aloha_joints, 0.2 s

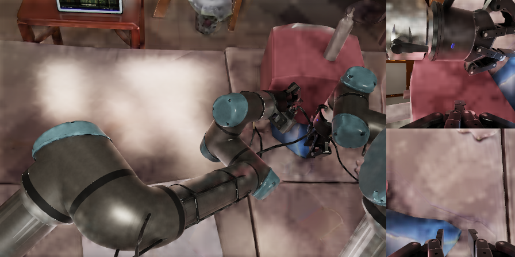R joints 69 -65 106 -131 -90 -108, 589 -451 39, 0 0 -100, -100 5 0, 38. L joints 36 -28 57 -187 -95 -88, 674 -385 166, 46 -80 -38, -19 33 -93, 0. Camera 47 31 868, 59 -12 -80, -5 -99 11
[0.622, -0.483, 0.996, -3.267, -1.665, -1.533, 0.00, 1.197, -1.127, 1.842, -2.291, -1.572, -1.885, 0.44]

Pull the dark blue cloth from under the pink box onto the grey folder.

[0.621, -0.479, 0.991, -3.265, -1.664, -1.534, 0.00, 1.197, -1.127, 1.842, -2.291, -1.572, -1.885, 0.43]
